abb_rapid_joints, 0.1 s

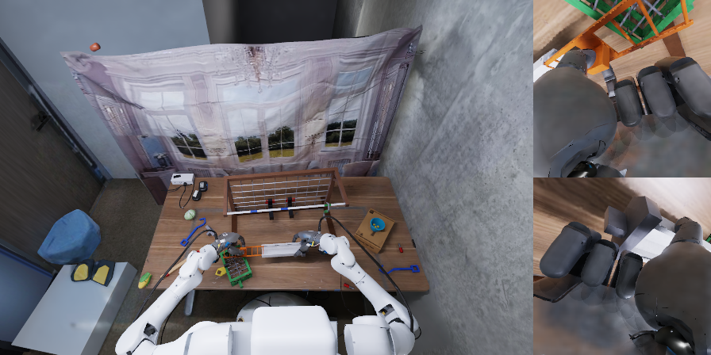R joints -49 -45 -26 -127 -30 -31 54, 441 -79 119, -32 29 -90, -94 -3 33, 61, tips -58 -134 232, -57 -213 233, -17 -147 130, 6 -146 128, 25 -145 122. L joints 70 65 7 -125 12 13 -24, 442 182 134, -14 -29 -95, 98 6 -17, 10, tips -73 155 215, -75 173 216, -37 148 124, -17 150 124, 3 154 118. Camera -89 39 1346, 63 2 -77, 0 -100 -3
T_ROB_R: MoveAbsJ [-48.9,-44.9,-25.7,-126.8,-30.1,-30.6,54.1], vmax, fine, tool0;
T_ROB_R: g_MoveTo 61.2;
T_ROB_R: Set_thumb [-58.0,-134.3,231.8];
T_ROB_R: Set_index [-57.0,-213.1,233.0];
T_ROB_R: Set_middle [-17.1,-147.4,129.8];
T_ROB_R: Set_ring [6.1,-146.4,127.9];
T_ROB_R: Set_little [24.9,-144.7,121.9];
T_ROB_L: MoveAbsJ [70.4,64.9,7.1,-125.3,11.5,13.2,-24.1], vmax, fine, tool0;
T_ROB_L: g_MoveTo 9.8;
T_ROB_L: Set_thumb [-73.1,155.3,215.4];
T_ROB_L: Set_index [-74.6,173.1,216.2];
T_ROB_L: Set_middle [-36.6,148.3,124.4];
T_ROB_L: Set_ring [-17.0,150.3,123.7];
T_ROB_L: Set_little [2.9,154.2,117.8];

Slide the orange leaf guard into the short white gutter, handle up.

T_ROB_R: g_MoveTo 18.9;
T_ROB_R: Set_thumb [-58.1,-134.0,231.8];
T_ROB_R: Set_index [-56.9,-212.9,233.0];
T_ROB_L: MoveAbsJ [69.1,64.3,8.5,-126.1,12.2,14.5,-24.5], vmax, fine, tool0;
T_ROB_L: g_MoveTo 0.0;
T_ROB_L: Set_index [-74.6,172.9,216.1];
T_ROB_L: Set_ring [-17.1,150.4,123.5];
